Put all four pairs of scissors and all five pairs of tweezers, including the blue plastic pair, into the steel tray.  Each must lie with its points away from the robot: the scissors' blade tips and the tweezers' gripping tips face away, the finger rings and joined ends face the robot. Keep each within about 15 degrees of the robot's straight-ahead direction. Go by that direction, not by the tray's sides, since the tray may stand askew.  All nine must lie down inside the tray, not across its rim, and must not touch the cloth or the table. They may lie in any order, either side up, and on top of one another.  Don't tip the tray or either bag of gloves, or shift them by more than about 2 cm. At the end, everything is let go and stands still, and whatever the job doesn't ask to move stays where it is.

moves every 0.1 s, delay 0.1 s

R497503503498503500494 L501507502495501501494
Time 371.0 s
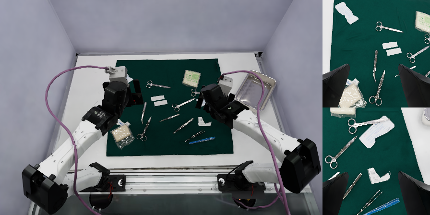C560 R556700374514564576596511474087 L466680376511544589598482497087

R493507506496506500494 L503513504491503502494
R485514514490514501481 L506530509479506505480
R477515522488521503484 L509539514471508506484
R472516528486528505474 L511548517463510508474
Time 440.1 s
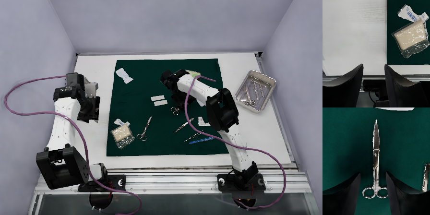C560 R527735391536591520551499414044 L424702354499596528600501501038

R503515499
R503508499
R503508499499501499460
R503508499499501499460
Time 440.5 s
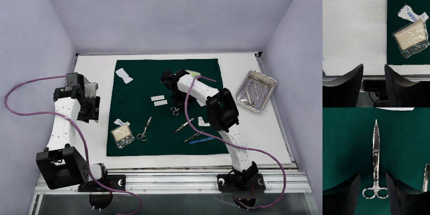C560 R527735391535591521551500414038 L424702354499596528600501501038

R503508499498501499468
R502508499499501499491
R503508499499501499491
R503508499499501499491
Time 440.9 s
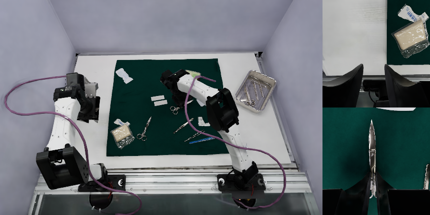C560 R527735391535591521551500414009 L424702354499596528600501501038

R503501499
R502493499
R506475500499499499491
R510457500
R529449503498492499491
R548446504498485499491
R571453507498477498491
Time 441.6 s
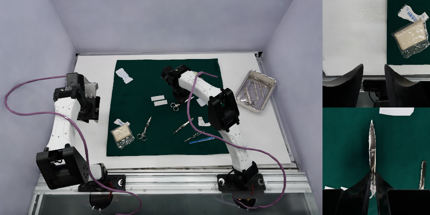C560 R529729393535591521552500415009 L424702354499596528600501501038

R583458510499471500491
R584469516501466501491
R580481519502462502491
R575486521502459503491
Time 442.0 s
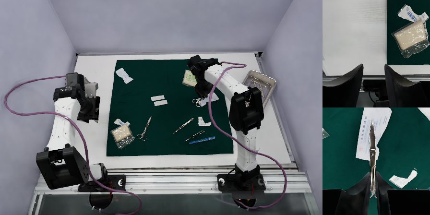C560 R558719395534591523566495425009 L424702354499596528600501501038

R571485522503457504491
R570479525504456505491
R570474526505456504491
R570478525506455504491
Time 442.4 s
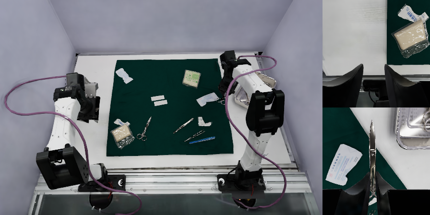C560 R585719400524593527585494447009 L424702354499596528600501501038

R570482525506455504491
R563490528508457504491
R558503529507459503491
R536521523505466503491
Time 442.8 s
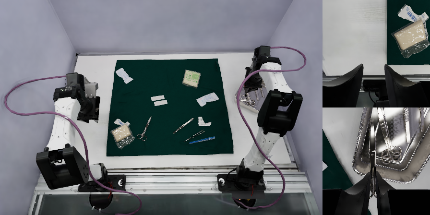C560 R611715404512593533597496474009 L424702354499596528600501501038

R517530519504472503491
R501524517506480503491
R494516516507485503491
R491509513507489503491
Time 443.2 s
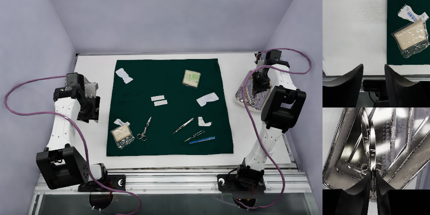C560 R621724406505594533600497493009 L424702354499596528600501501038

R491505511506492503491
R492503510505494503491
R492502509505494503491
R491501509504494503491
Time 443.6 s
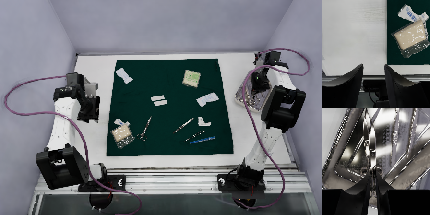C560 R621726407504594535600497496009 L424702354499596528600501501038

R491501508504494503491
R491501508504495503491
R491501508504495504491
R491501507504495504491
R491501508504495504491
R491502507504495503491
R491501507504495503491
R491501507504495503491
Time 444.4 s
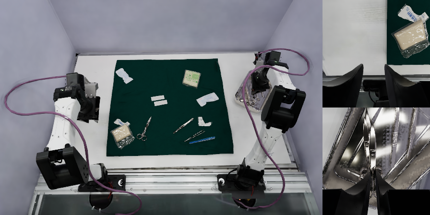C560 R621726407504593536600497497009 L424702354499596528600501501038

R491501507504495503491
R491501508504495503491
R490506509504494504491
R488512511505493505491
R486520512506492506491
R485526512506491506491
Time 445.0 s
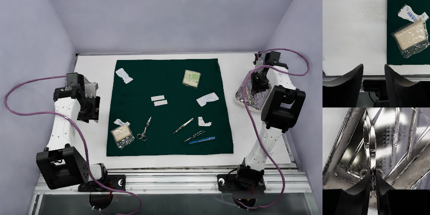C560 R621727408503593536600498497009 L424702354499596528600501501038

R487523511505492505491
R489516512506493504491
R490508513506493504514
R489505510505494504513
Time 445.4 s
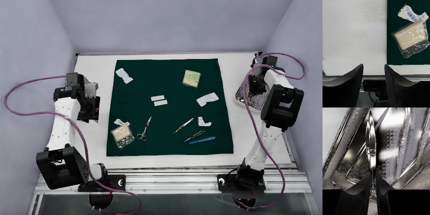C560 R620733408501593537600499499009 L424702354499596528600501501038

R489504508504494504512
R489503507504494504500
R489503507504494504500
R489504507503494504500
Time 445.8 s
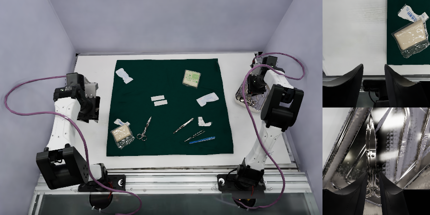C560 R620733409501592538600499499021 L424702354499596528600501501038

R489503506503494504500
R489496506503494504500
R489489506503494504500
R489470506503494504500
R489452507504494504500
R479440505506495503500
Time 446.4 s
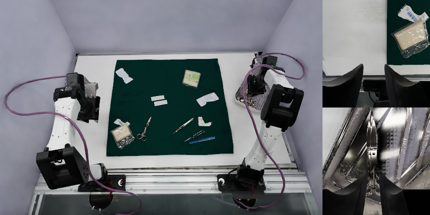C560 R620730409500593536600500500021 L424702354499596528600501501038

R468438499506496503500
R445448486506498503506
R428453482507501503506
R417466477508504502509
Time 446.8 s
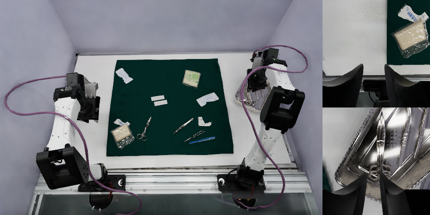C560 R613720407500593537600500501024 L424702354499596528600501501038

R416479475508506502506
R420493477509508502508
R424501480510510502505
R424500483511511502508
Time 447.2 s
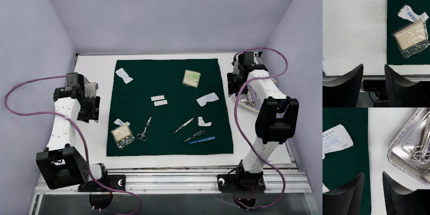C560 R583717395501592538600499499035 L424702354499596528600501501038

R423497485512512502505
R423491486513513502508
R423489484512513503505
R424489481512514503505
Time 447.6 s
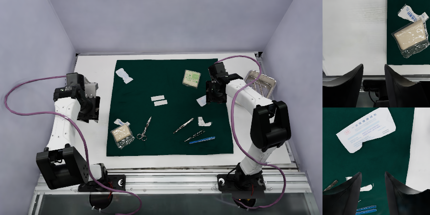C560 R558719387506590542600496494044 L424702354499596528600501501038

R425490479510514503500
R425491477509514503500
R425493477507514502500
R425496478506514501500
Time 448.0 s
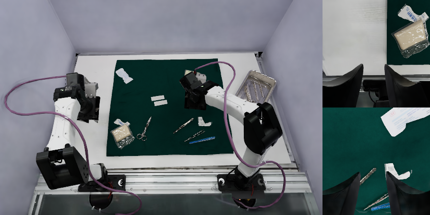C560 R537718380508587549599497487045 L424702354499596528600501501038

R427499475505514500500
R429500473505514500500
R431500472504514499500
R432502471504514499500
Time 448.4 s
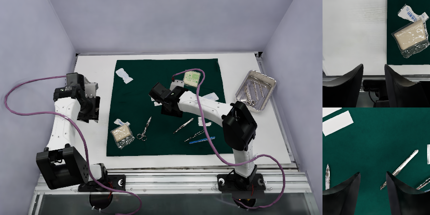C560 R507718371513584553598499479045 L424702354499596528600501501038

R434504471503514498500
R445509471503512497500
R456512473502511495500
R479513479501509494500
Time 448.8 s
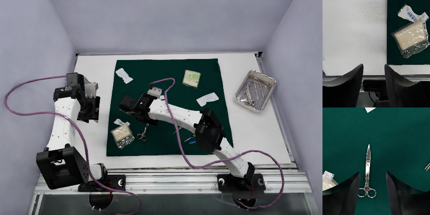C560 R484720365514582555596503471045 L424702354499596528600501501038

R495510486500507494500
R511506491499505493500
R511498496500503496500
R507495499
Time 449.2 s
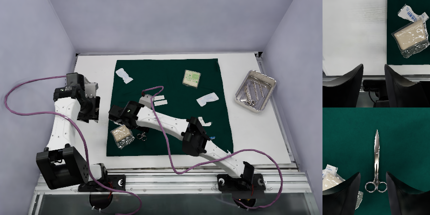C560 R479725360520581554594500465045 L424702354499596528600501501038

R505496499
R505497499
R505497498
R505497498
R505497498
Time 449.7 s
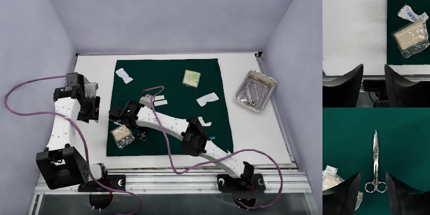C560 R479725360521581554593500465045 L424702354499596528600501501038

R504496499
R504495499
R504495499
R504495499
R504495499
R503501498499500500500
R502507497497500501500
R501516496496500503500
